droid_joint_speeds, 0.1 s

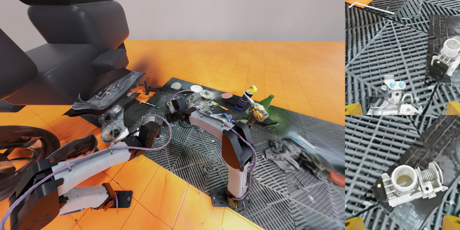R joints 34 118 95 -24 0 0, 460 0 136, 56 38 -74, 56 -83 -1, 56. L joints -43 83 49 -4 -38 -25, 352 121 173, 88 3 -48, 2 -100 -1, 59. Camera 1 0 700, 64 -1 -77, -1 -100 1

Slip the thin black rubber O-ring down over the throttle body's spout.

done
